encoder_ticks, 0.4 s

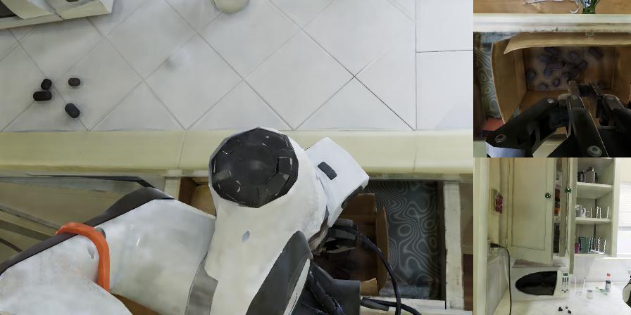R joints -15 7 -22 -151 10 158 -19, 330 -262 -40, -1 2 -100, 46 89 1, 16. Camera 174 -311 711, 38 11 -92, -35 -90 -26
1873,2128,1803,327,2160,3841,1832,16

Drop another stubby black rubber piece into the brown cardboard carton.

1845,2214,1842,363,2226,3897,1777,0
